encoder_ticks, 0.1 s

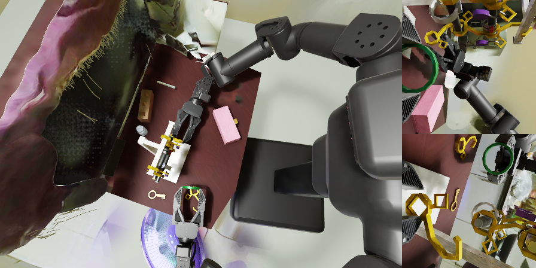R joints -37 -41 69 -63 -30 -40 35, 473 -50 60, 25 94 -24, 93 -16 33, 35. L joints -27 49 -64 -67 59 -41 -66, 383 134 101, 8 -100 1, -100 -8 -1, 64. Camera 348 126 859, 4 -25 -97, -99 -17 0
1627,1578,2837,1333,1711,1598,2445,35,1737,2609,1325,1280,2715,1584,1293,64

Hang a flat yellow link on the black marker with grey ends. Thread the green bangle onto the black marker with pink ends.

1625,1590,2834,1353,1714,1587,2448,0,1737,2609,1325,1280,2715,1584,1293,23
